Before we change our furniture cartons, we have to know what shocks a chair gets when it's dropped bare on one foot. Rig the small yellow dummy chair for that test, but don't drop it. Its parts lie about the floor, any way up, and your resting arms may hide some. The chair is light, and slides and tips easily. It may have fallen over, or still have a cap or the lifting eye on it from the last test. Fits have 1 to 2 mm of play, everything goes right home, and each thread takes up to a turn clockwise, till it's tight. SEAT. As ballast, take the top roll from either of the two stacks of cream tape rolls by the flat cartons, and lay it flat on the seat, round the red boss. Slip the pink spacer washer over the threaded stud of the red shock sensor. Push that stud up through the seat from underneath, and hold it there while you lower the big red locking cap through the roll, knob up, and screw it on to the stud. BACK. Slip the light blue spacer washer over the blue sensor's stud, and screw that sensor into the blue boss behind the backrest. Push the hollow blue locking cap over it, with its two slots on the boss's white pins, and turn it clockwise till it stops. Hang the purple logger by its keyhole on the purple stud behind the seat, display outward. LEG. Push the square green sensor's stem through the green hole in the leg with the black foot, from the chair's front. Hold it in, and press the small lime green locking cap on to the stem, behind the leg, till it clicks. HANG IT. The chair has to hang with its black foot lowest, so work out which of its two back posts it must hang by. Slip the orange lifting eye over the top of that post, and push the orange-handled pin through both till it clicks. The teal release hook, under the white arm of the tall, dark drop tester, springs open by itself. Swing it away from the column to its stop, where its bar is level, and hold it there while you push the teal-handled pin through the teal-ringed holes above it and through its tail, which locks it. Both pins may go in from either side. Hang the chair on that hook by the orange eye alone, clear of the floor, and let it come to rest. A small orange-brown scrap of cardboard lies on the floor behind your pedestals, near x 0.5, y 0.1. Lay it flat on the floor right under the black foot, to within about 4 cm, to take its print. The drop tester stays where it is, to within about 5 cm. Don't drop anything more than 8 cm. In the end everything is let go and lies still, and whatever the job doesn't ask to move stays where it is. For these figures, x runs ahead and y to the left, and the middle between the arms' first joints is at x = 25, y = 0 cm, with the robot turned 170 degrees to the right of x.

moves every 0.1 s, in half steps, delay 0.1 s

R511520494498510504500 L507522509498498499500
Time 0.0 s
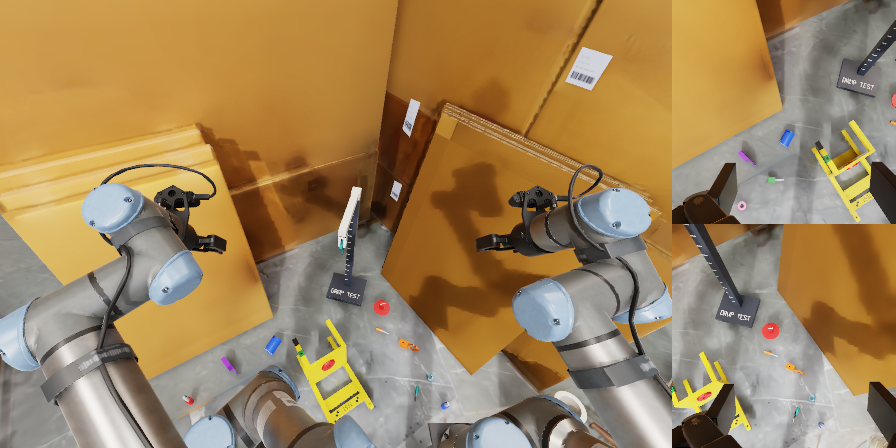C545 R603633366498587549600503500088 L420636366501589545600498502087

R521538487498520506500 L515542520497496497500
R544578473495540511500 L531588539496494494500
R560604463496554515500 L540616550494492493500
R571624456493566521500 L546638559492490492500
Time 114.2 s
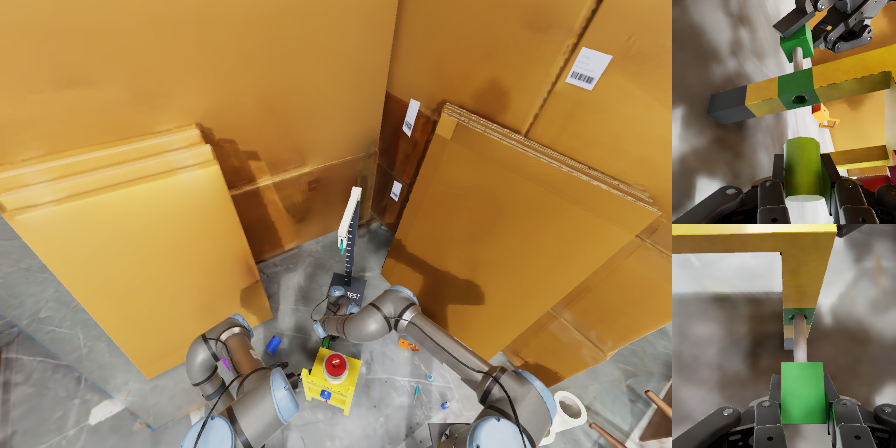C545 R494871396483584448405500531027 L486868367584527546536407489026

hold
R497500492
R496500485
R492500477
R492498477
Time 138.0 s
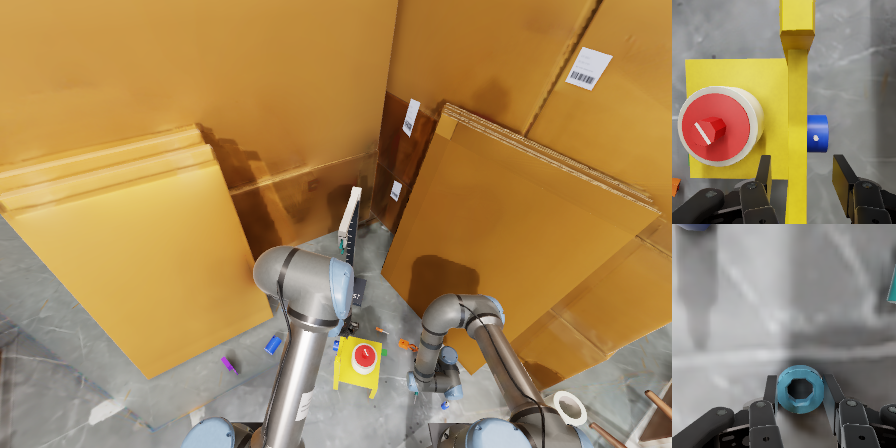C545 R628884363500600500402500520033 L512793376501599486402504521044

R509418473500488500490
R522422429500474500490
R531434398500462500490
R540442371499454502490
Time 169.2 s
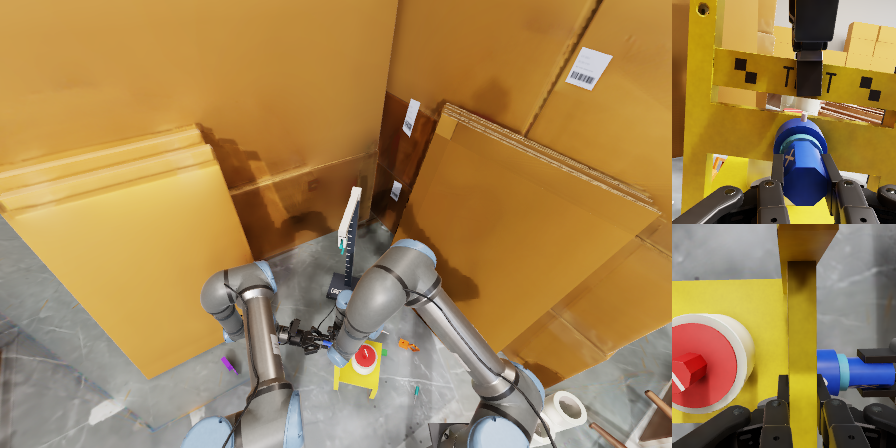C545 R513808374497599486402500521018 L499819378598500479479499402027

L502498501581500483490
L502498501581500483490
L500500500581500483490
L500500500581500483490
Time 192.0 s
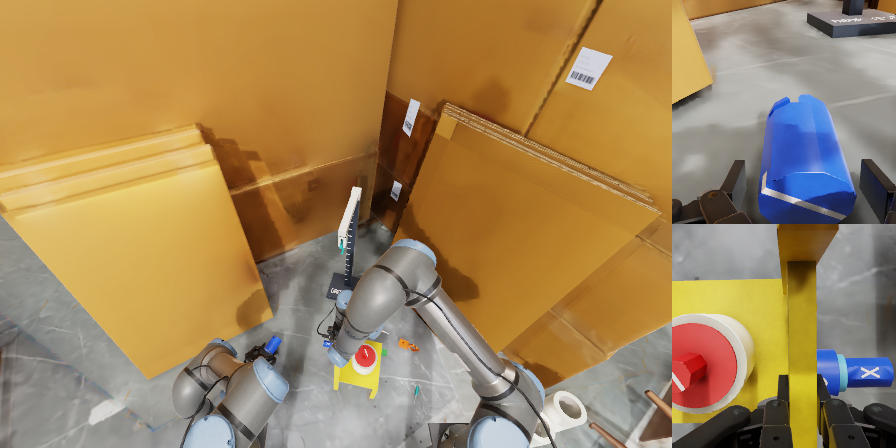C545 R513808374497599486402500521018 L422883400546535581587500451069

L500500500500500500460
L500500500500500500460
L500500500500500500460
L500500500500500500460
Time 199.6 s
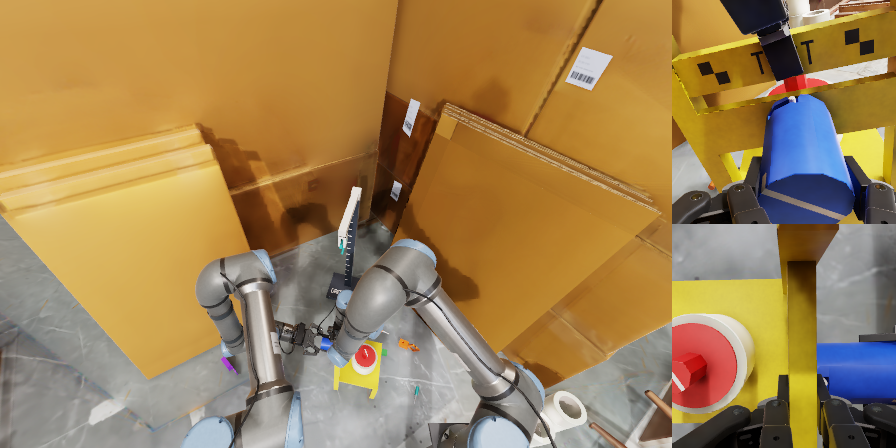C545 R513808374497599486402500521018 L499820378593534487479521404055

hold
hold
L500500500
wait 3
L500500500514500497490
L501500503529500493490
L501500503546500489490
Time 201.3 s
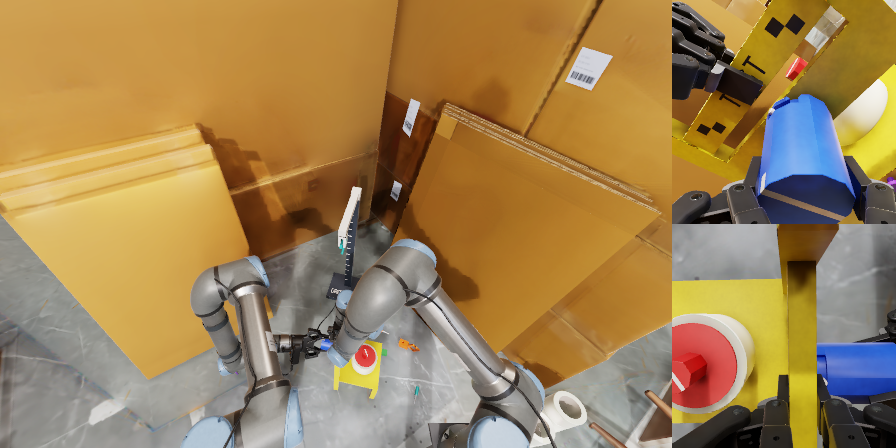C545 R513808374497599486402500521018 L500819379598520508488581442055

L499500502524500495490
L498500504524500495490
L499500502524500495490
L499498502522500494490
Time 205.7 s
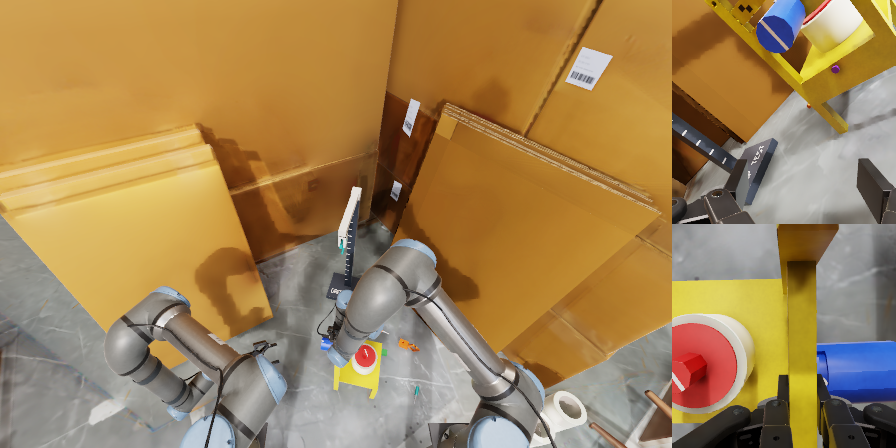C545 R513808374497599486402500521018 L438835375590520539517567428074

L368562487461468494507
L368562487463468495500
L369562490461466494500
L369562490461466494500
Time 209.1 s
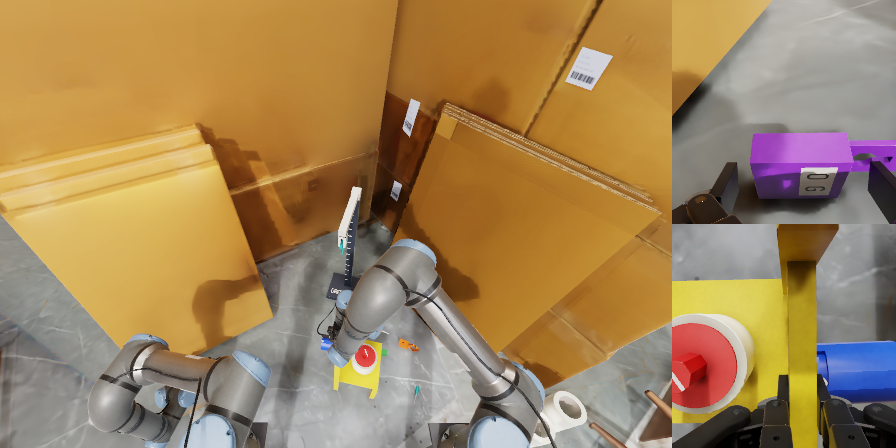C545 R513808374497599486402500521018 L368882378556557560573500432085

hold
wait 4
L500498500500500500460
L500500500500500500460
L500500500500500500460
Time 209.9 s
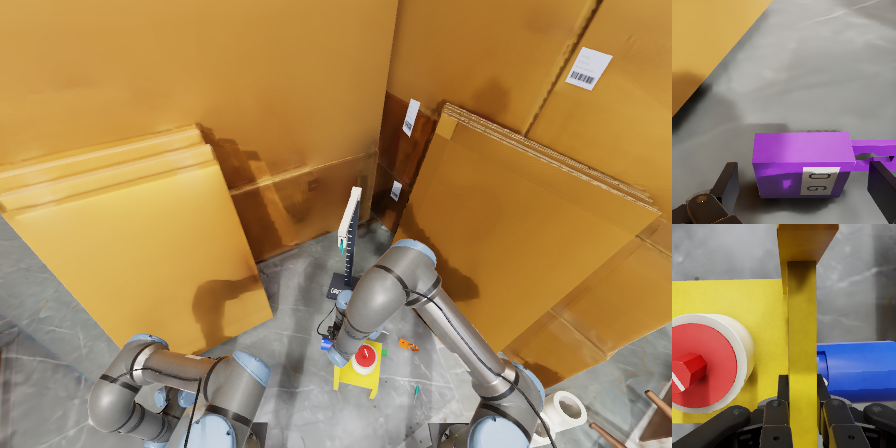C545 R513808374497599486402500521018 L368882378556557560573501432077

L500500500500500500460
L500500500498500499460
L500500500498500499460
L500500500499500502460
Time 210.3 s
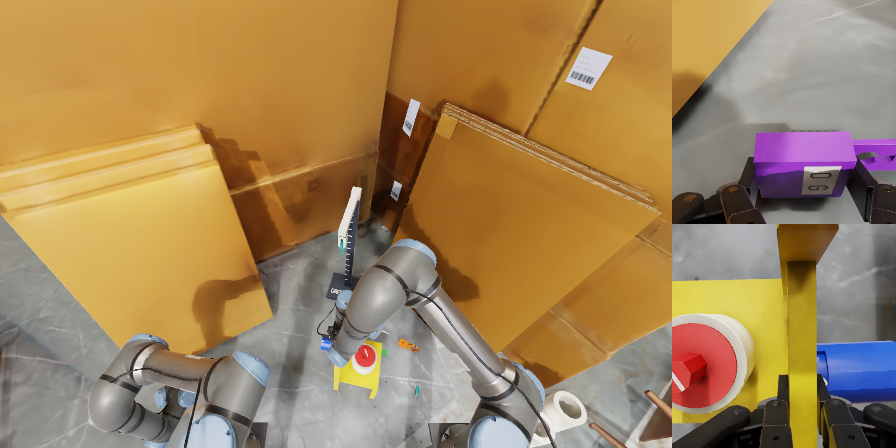C545 R513808374497599486402500521018 L368882378556557561573500432060

hold
hold
hold
hold
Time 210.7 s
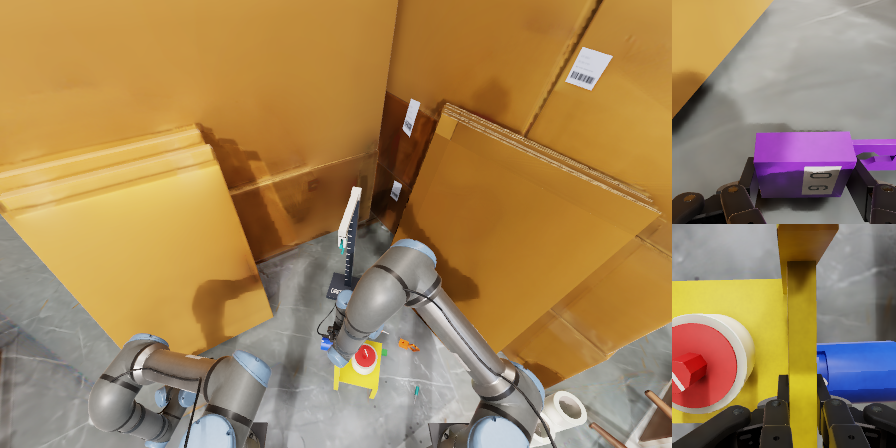C545 R513808374497599486402500521018 L368882378556557561573501432060

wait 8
L499478497
L498454499
L498434499497504507490
L497434501495508517490
L504460502485520539490
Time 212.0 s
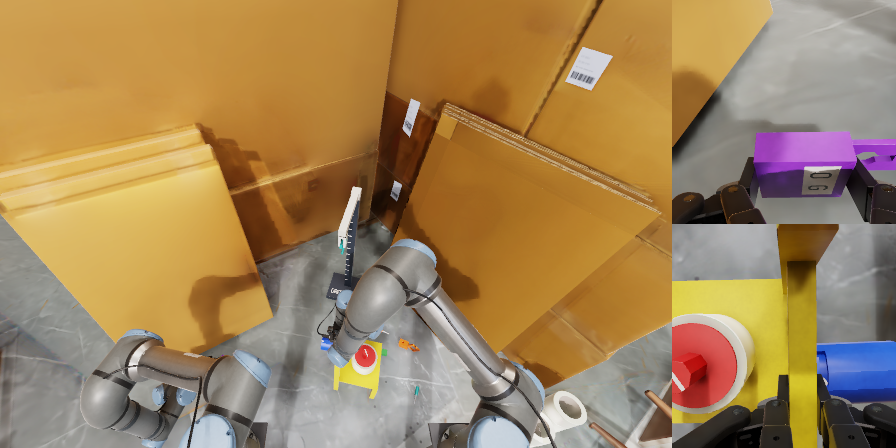C545 R513808374497599486402500521018 L368874378555559559572502431060

L506486502480528557490
L507506503477534569490
L506508502477536569490
L506508502477536569490
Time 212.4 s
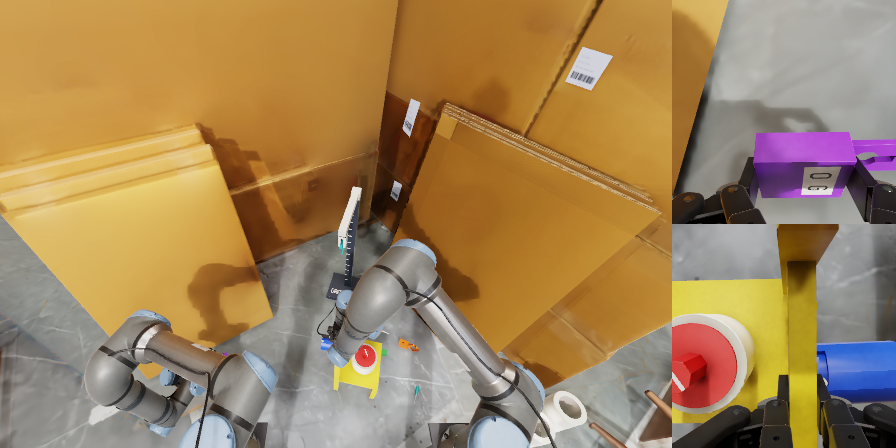C545 R513808374497599486402500521018 L370872378535585539552517416060

L506506502476536570490
L507506503476536570490
L510508502476536570490
L511510500474536570490
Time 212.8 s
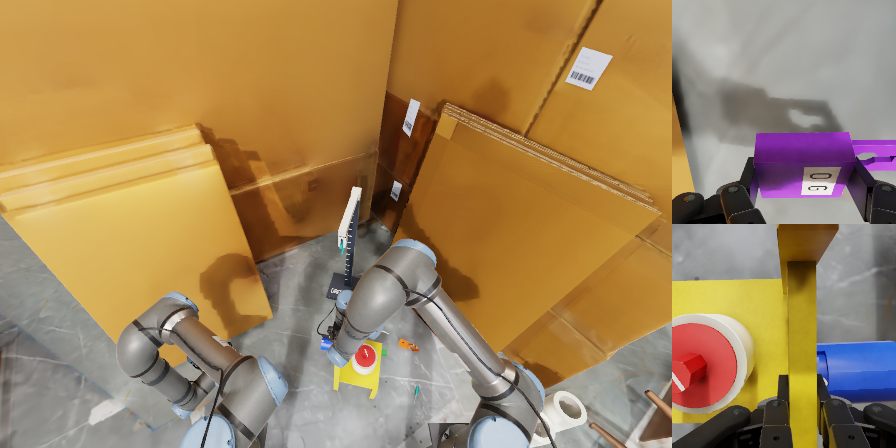C545 R513808374497599486402500521018 L370873379504597523526521406060

L511508500476536570490
L507508503476536570490
L507508503477536569490
L506516502481528555490
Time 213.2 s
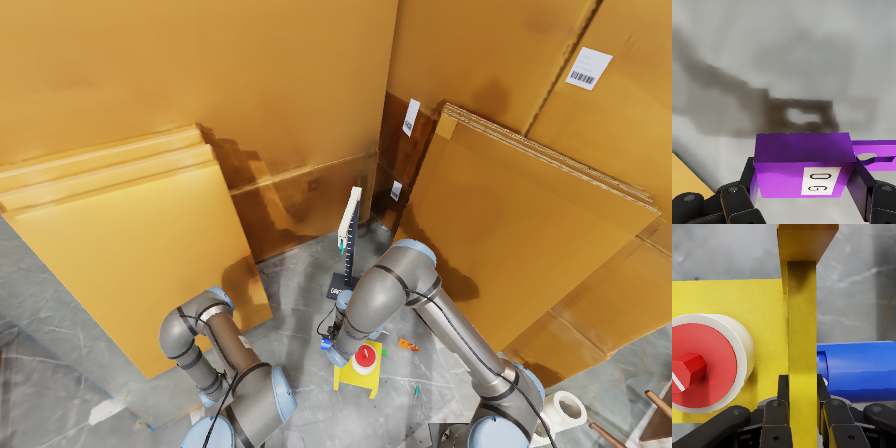C545 R513808374497599486402500521018 L372875379460591511492508401060

L506522502486522542490
L503534499492510523490
L501540498495504511490
L499542497
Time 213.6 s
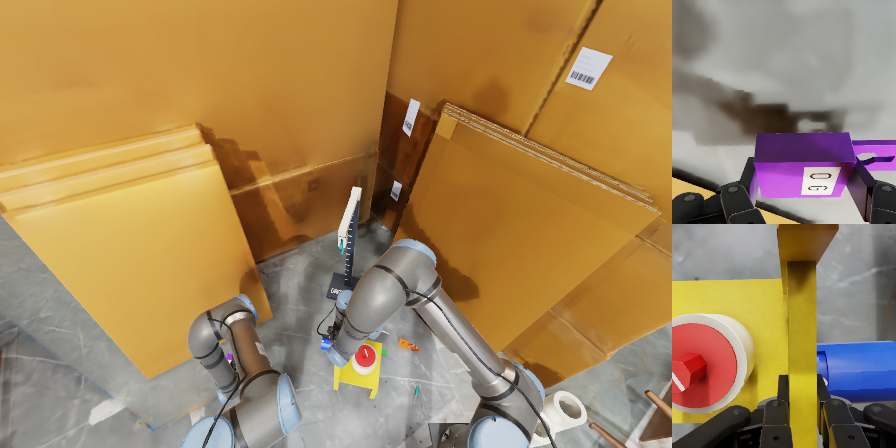C545 R513808374497599486402500521018 L373881379444582509482499402060

L500540500
L500524500
L500510500
hold
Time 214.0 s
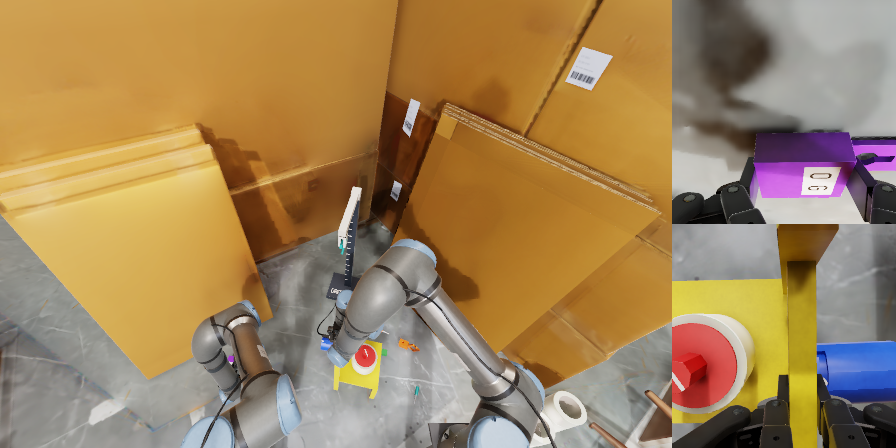C545 R513808374497599486402500521018 L373886380444582509482499402060

hold
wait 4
L500498500500500500518
L500498500500500500518
L500498500500500500518
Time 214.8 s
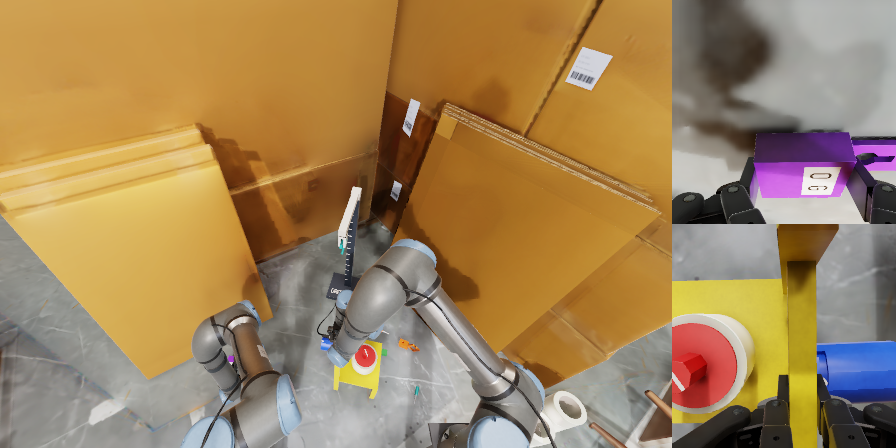C545 R513808374497599486402500521018 L373886379444582509482499402062

L499498502502500501514
hold
hold
hold
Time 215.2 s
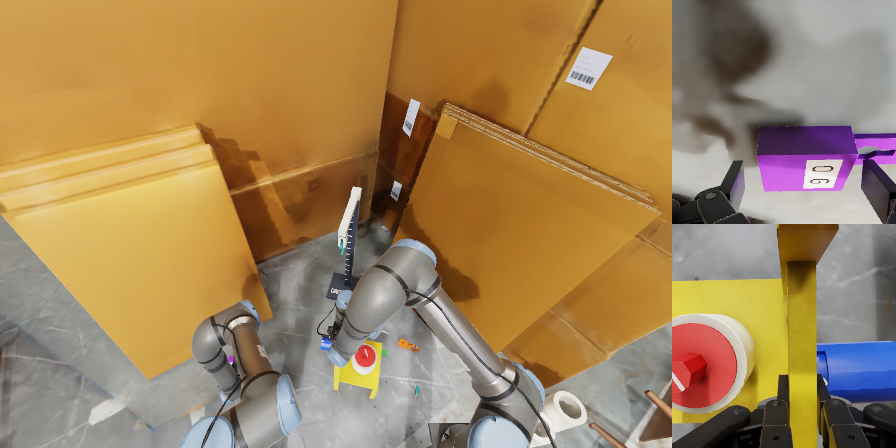C545 R513808374497599486402500521018 L372885380444582510482499402078

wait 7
L510484498
L521468496
L537444494498502499500
L541432496498504499500
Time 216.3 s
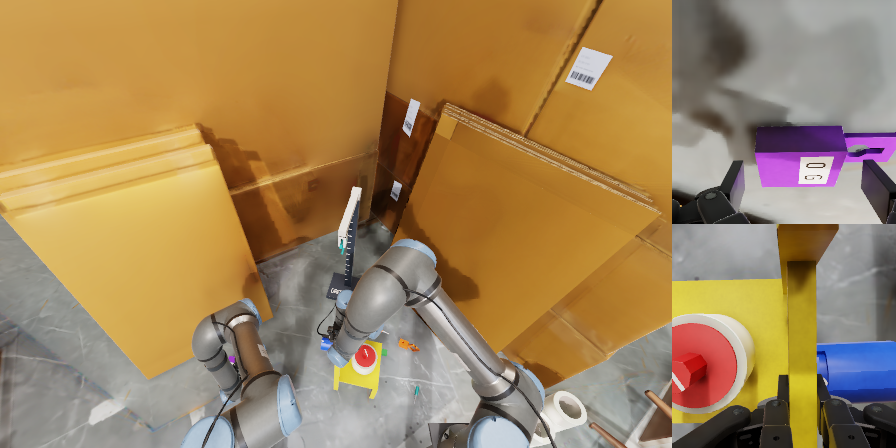C545 R513808374497599486402500521018 L375882379444582509482499402078

L529444499490530493500
L509462504482552486500
L491482505474576480500
L484488506470582478500
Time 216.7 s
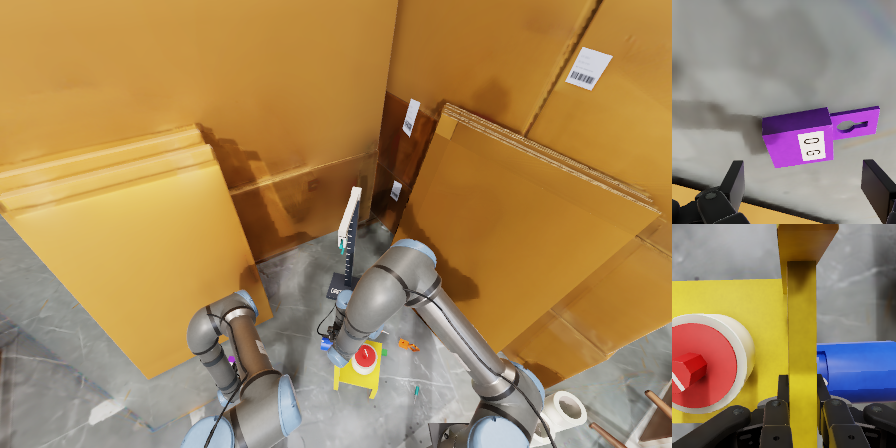C545 R513808374497599486402500521018 L380874378452586514461493408078

L480494507468590478500
L480494507468590478500
L481492505468590478500
L481492503468588478500
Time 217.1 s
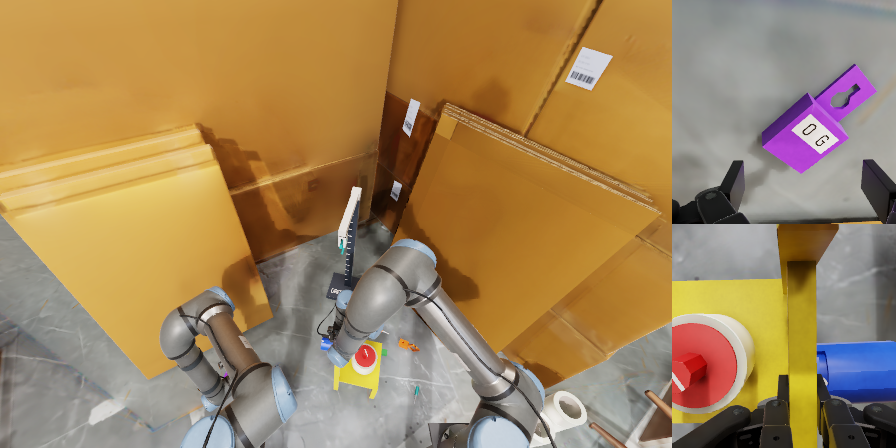C545 R513808374497599486402500521018 L377873379474595517417487446078

L481492503468588478500
L481492505470588478500
L482492505477572483500
L484492506481554488500
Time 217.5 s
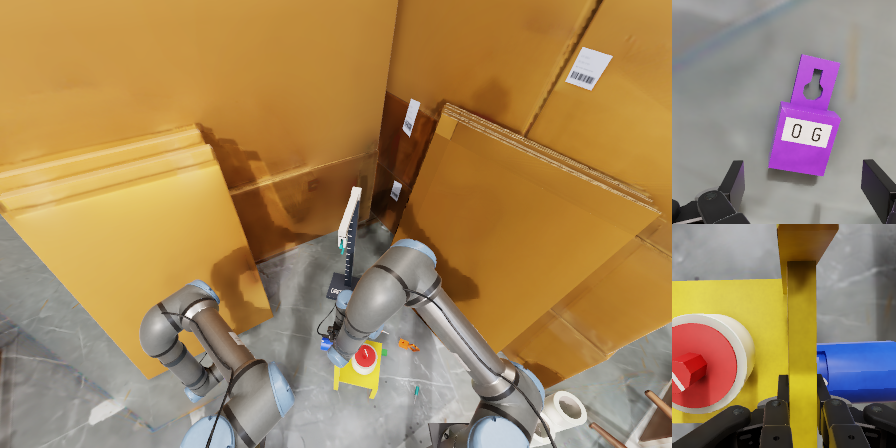C545 R513808374497599486402500521018 L374872378495600505400495501078

L490496502490526493500
L491496505496510498500
L497496503
L497496503
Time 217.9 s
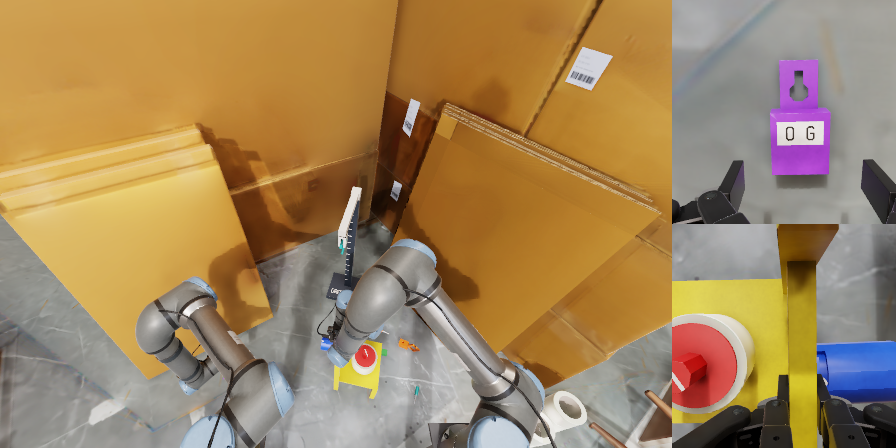C545 R513808374497599486402500521018 L373872379500600500402500518078

hold
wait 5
L500520500
L500538500
L500558500501498498500
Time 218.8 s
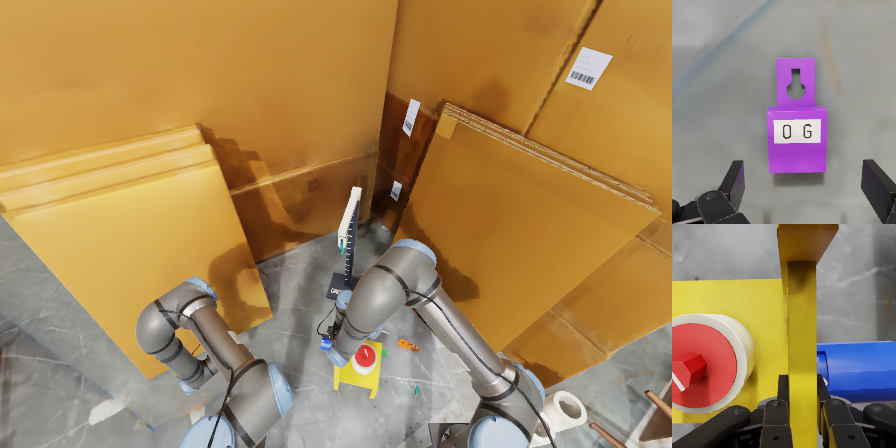C545 R513808374497599486402500521018 L372873379500600500402500518078

L501560498
L501556498
L502550496
L503542497
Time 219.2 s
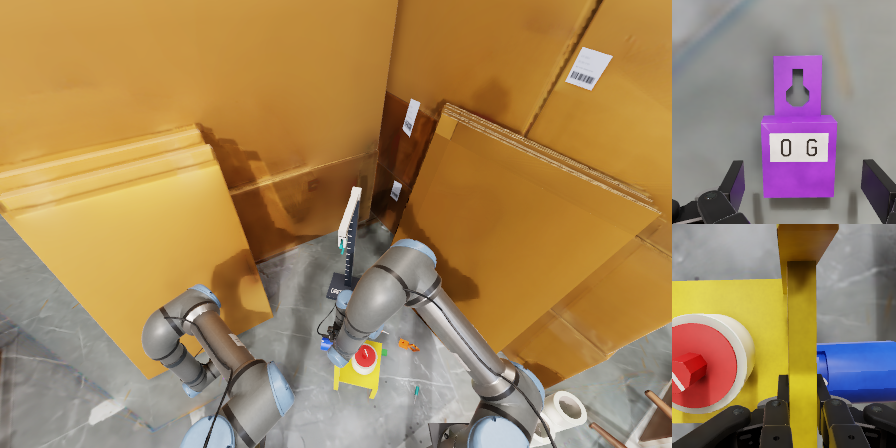C545 R513808374497599486402500521018 L372883379500600500402500517078

L503540497
L503524499
L503512499
hold
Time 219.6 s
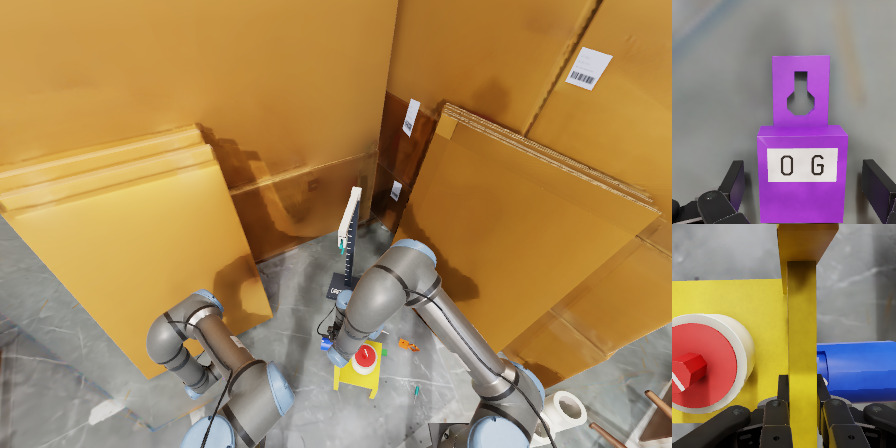C545 R513808374497599486402500521018 L372888379500600500402500517078

hold
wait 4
L500500500500500500460
L500500500500500500460
L500500500500500500460
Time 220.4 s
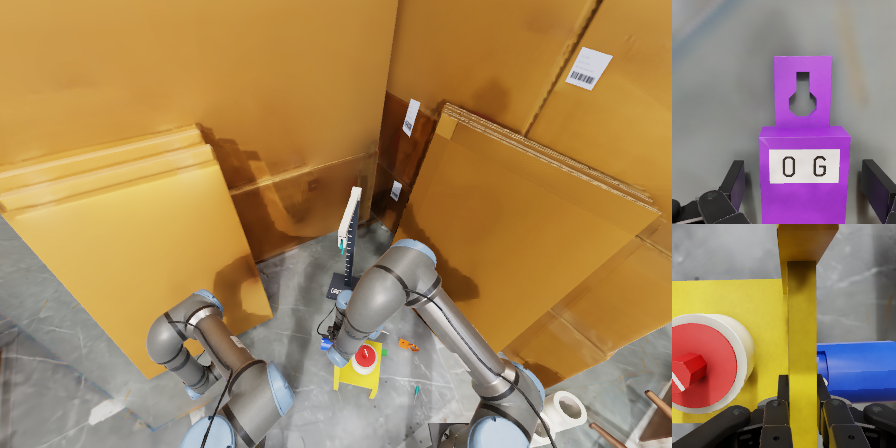C545 R513808374497599486402500521018 L373889379500600500402500517070

L500500500500500500460
L500500500500500500460
L500500500500500500460
L500500500500500500460
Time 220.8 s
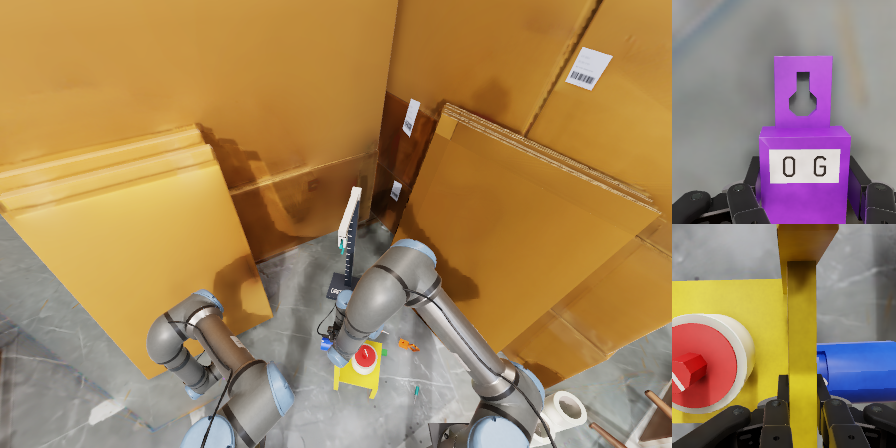C545 R513808374497599486402500521018 L373889379500600500402500517055

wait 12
L500476500
L500452500
L520428500493494495490
L539424501488490493490
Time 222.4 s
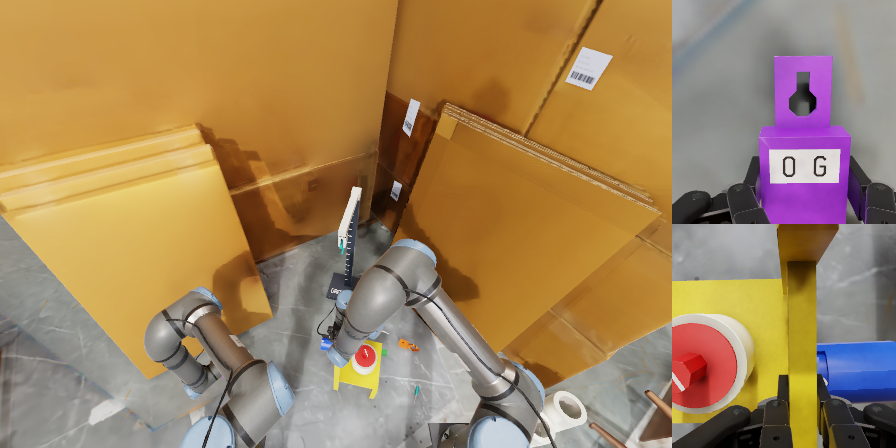C545 R513808374497599486402500521018 L374882378501600499401502516055

L592444498473476482490
L627464498461466474490
L654480497453456469490
L652478500454456471490
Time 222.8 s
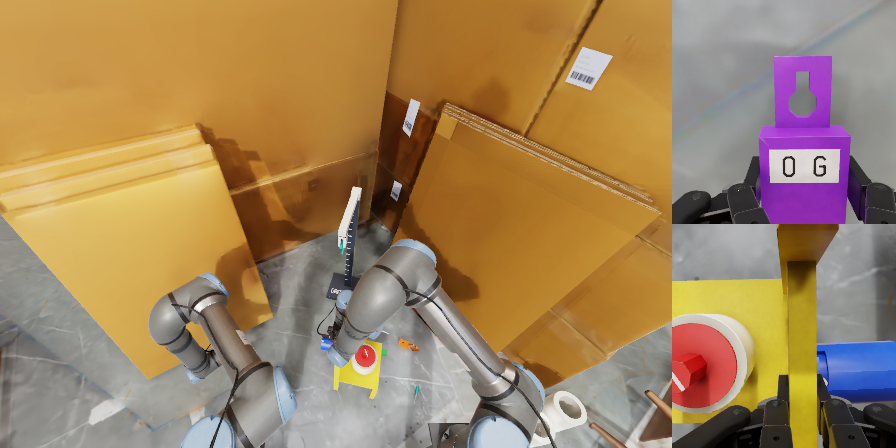C545 R513808374497599486402500521018 L395874377519596478402518495055

L654480501454458471490
L654478501454458469490
L654478501453458469490
L658480496453458469490
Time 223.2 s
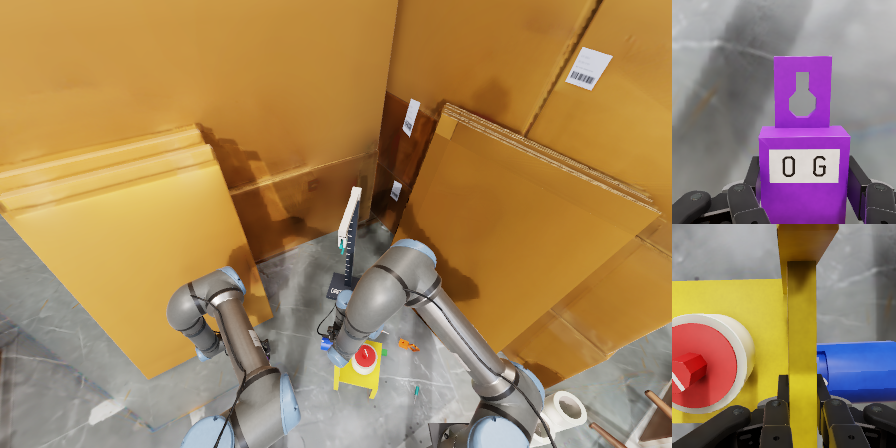C545 R513808374497599486402500521018 L421871377542583462411529465055

L659482499453458469490
L658482498453458469490
L658482496453456469490
L658482496453458469490
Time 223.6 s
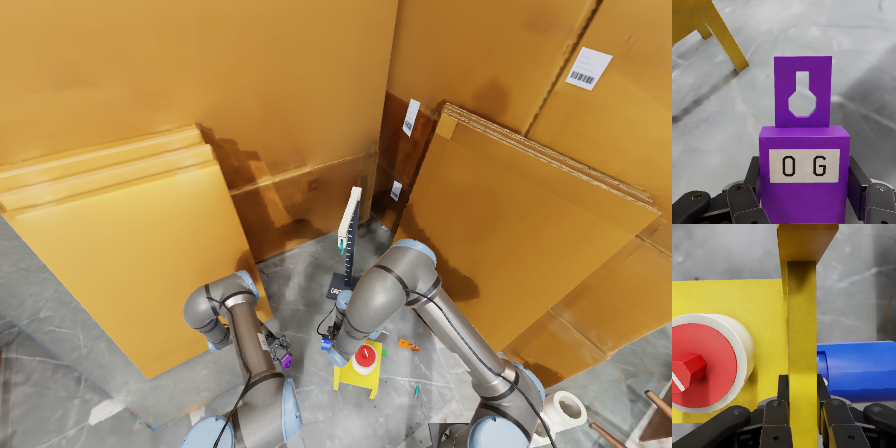C545 R513808374497599486402500521018 L454867377571555455434529431055

L658482498453458469490
L657482500453458469490
L657482500453458469490
L655482499454458469490
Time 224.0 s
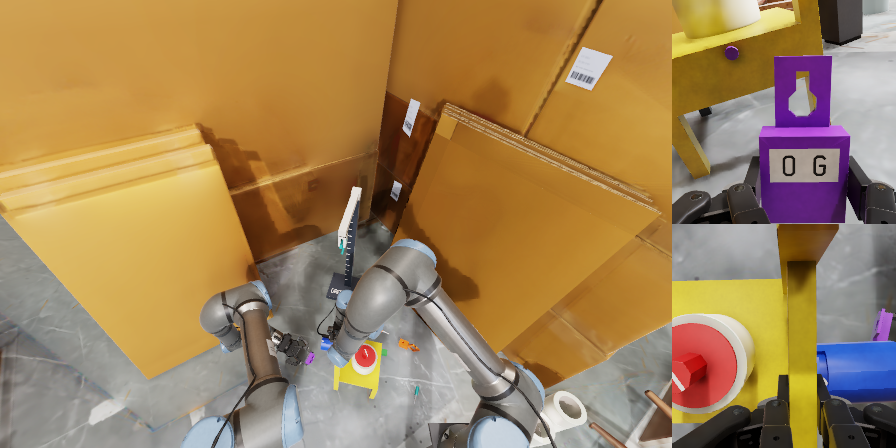C545 R513808374497599486402500521018 L480864377588529463457517411055

L622486500463466475490
L590490499472476484490
L541496500486488492490
L518498499494496498490
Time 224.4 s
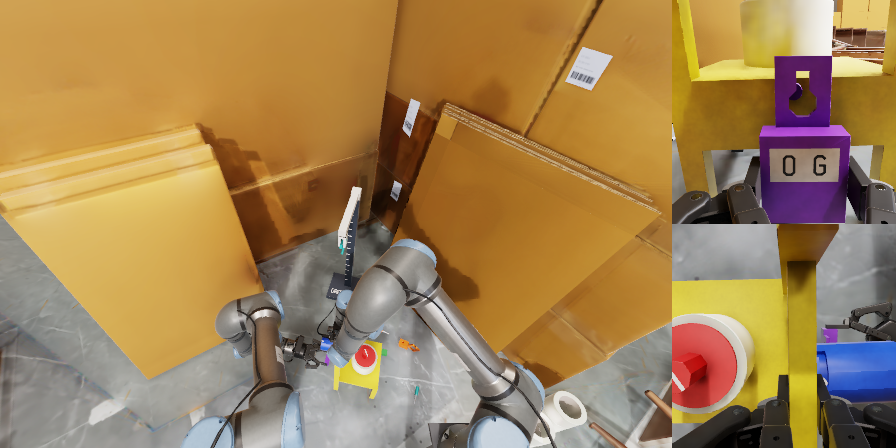C545 R513808374497599486402500521018 L501861377597509478478501403055

hold
hold
hold
hold
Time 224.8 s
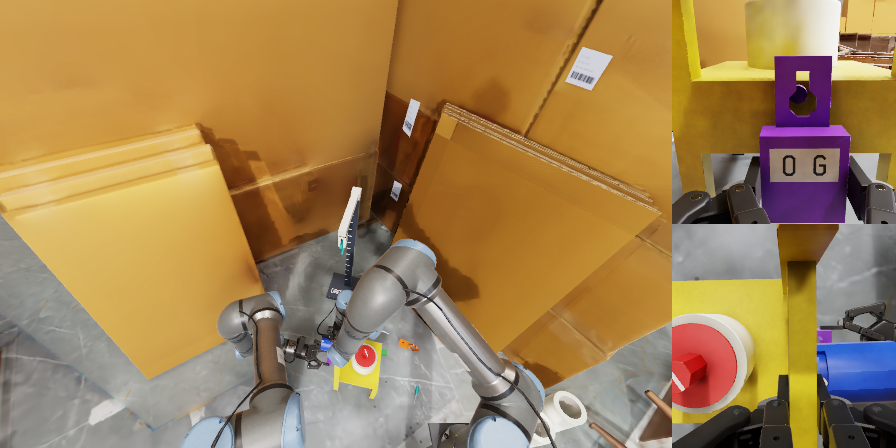C545 R513808374497599486402500521018 L502861377597508479479500402055

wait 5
L507500499
L514500497
L521500496
L523500497
L514500497
L506500501
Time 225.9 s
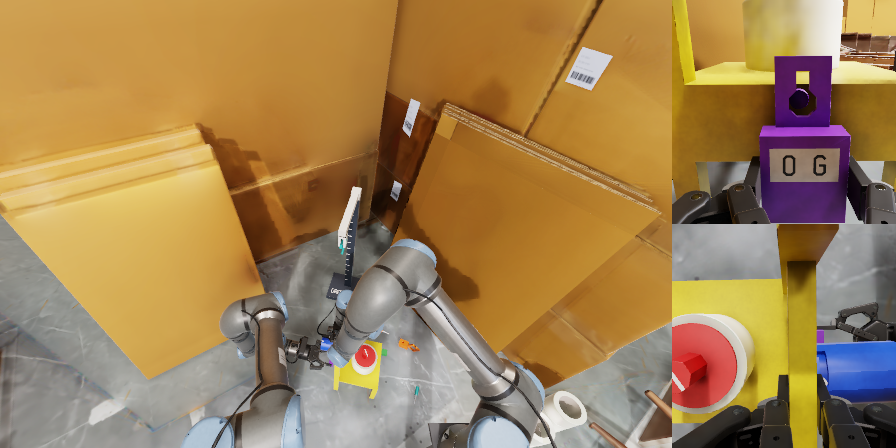C545 R513808374497599486402500521018 L505861376597508478478500402055

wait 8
L502500501
L504500500
L505500498
L505500498
L505500498
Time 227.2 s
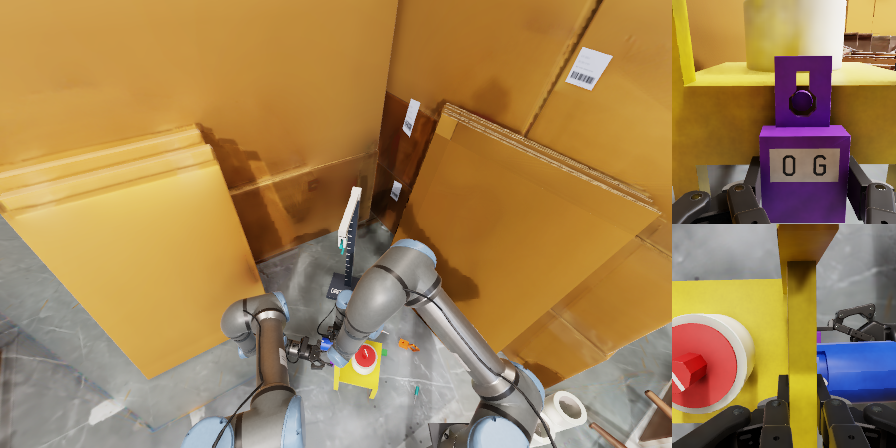C545 R513808374497599486402500521018 L506861376597508479479500402055

L508500497
L506500496
L506500496500498500490
L506500496
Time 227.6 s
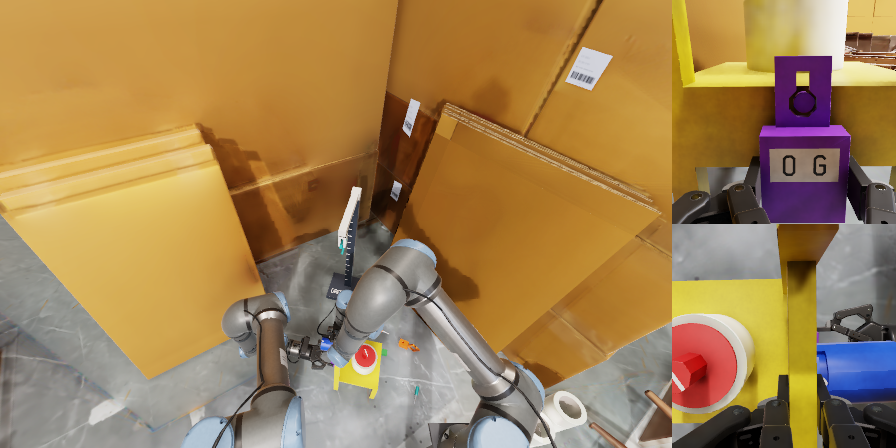C545 R513808374497599486402500521018 L507861376597508479479500402055

L506500496
L506498496
L506498496
L506498496
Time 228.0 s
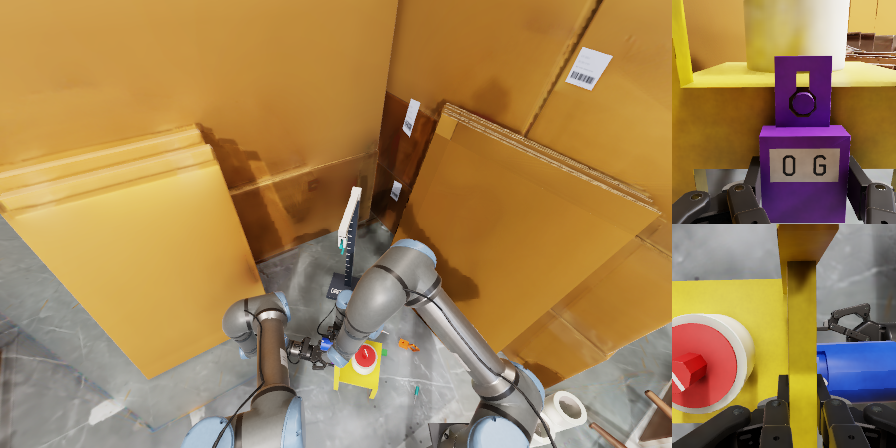C545 R513808374497599486402500521018 L508861376598508480480500402055

L505500498
L505500498
L505500498
L503500497
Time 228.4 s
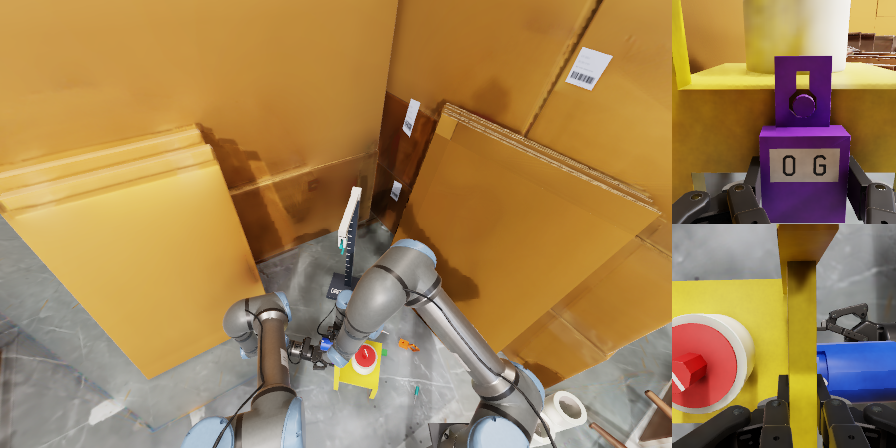C545 R513808374497599486402500521018 L509861376598508480479500402055

hold
L500500500
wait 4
L501506498
L501512498
L500516496
L501518494
L500518496
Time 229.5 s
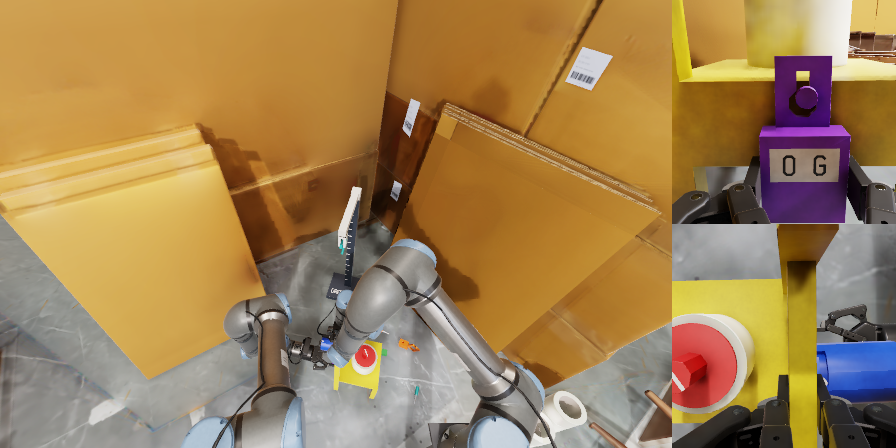C545 R513808374497599486402500521018 L509863376598508479479500402055

L502518496
L502510496
L502506496
hold
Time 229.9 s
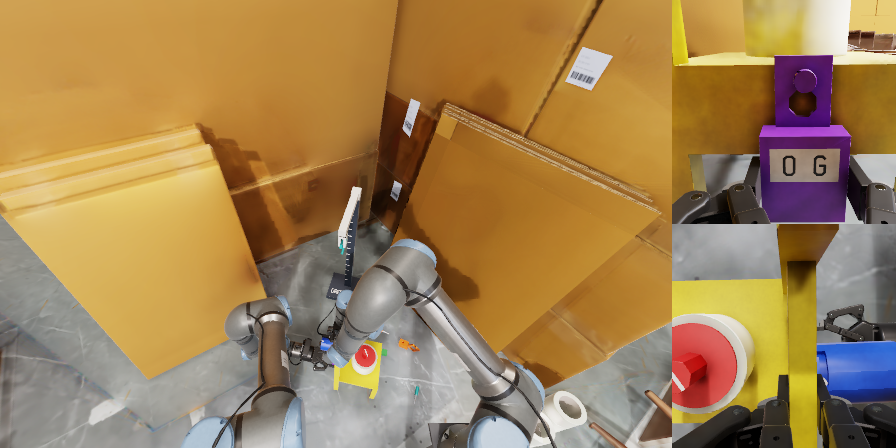C545 R513808374497599486402500521018 L509865376598508479479500402055

hold
hold
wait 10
R499502502500500500518 L500500500500500500518
R499502502500500500518 L500500500500500500518
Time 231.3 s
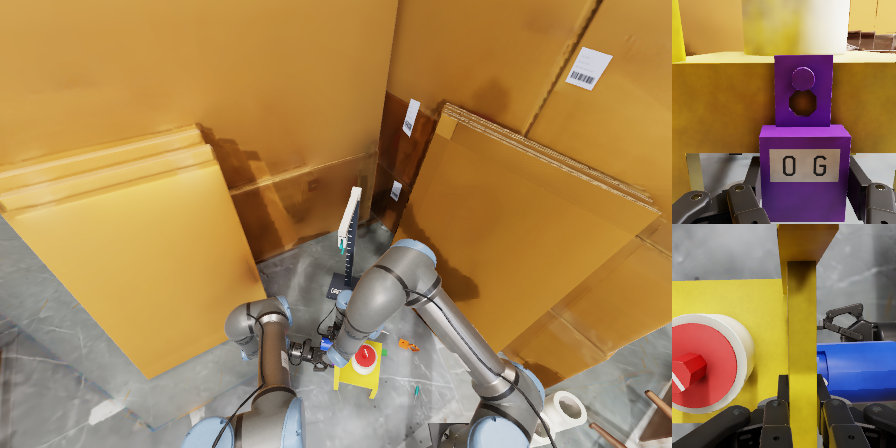C545 R513808374497599486402500521018 L509865375598508480479500402055

R498502504500500500518 L500500500500500500518
R499500502501500498511 L500500500500500500514
L499500502
L499500502
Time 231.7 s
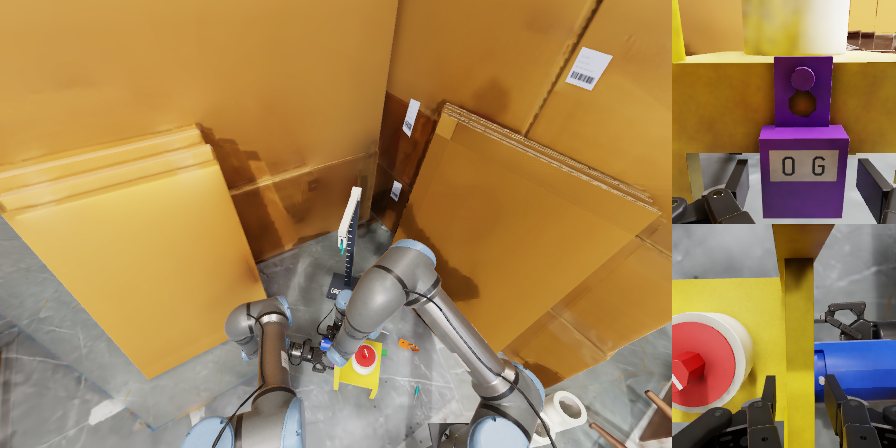C545 R512808374497599486402500521035 L509865375598508480479500402073

L500500500
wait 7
R501478503 L488498503
R502456505 L476498505
R507432509 L450494511
